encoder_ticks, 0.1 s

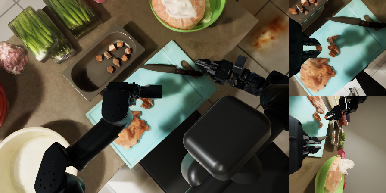R joints 72 -20 -15 -149 -22 3 9, 253 -234 132, 90 32 -28, 32 -95 -6, 8. L joints -71 38 -95 -123 -11 43 -77, 345 49 70, -5 -8 -100, -73 69 -2, 16. Camera 206 108 1012, 11 -11 -99, -68 -73 0
2869,1815,1874,356,1797,2078,2146,8,1244,2476,970,644,1921,2541,1167,16

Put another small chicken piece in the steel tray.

2869,1815,1874,356,1797,2078,2146,9,1191,2480,954,692,1907,2399,1144,10
